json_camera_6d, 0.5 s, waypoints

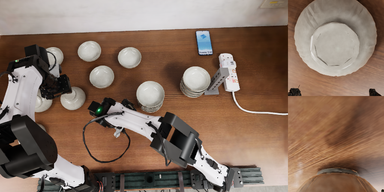R -28 71 774, 44 -6 90, -68 -67 28, 70. L -335 -15 731, -3 27 96, 94 -31 12, 52. Camera 793, -1 -36 -93
{"right": {"position": [-0.028, 0.071, 0.774], "rotation": [-0.586, 0.735, 0.340, -0.681, -0.675, 0.284], "gripper": 0.070}, "left": {"position": [-0.335, -0.015, 0.731], "rotation": [-0.329, -0.913, 0.241, 0.944, -0.308, 0.119], "gripper": 0.052}}

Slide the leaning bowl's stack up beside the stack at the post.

{"right": {"position": [-0.030, 0.069, 0.775], "rotation": [-0.587, 0.732, 0.346, -0.681, -0.677, 0.278], "gripper": 0.070}, "left": {"position": [-0.336, -0.018, 0.730], "rotation": [-0.326, -0.916, 0.233, 0.945, -0.309, 0.106], "gripper": 0.052}}
